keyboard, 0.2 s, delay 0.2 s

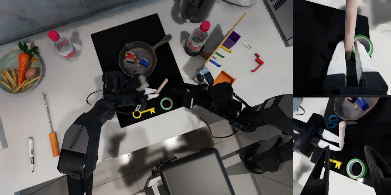R 117 755 153, -73 49 48, 68 53 50, 40. L 33 830 150, 87 46 20, 36 -29 -89, 9. Camera 906, 0 99 16, 100 0 0

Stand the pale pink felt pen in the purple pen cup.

R> a3 r1 x1 L> x9
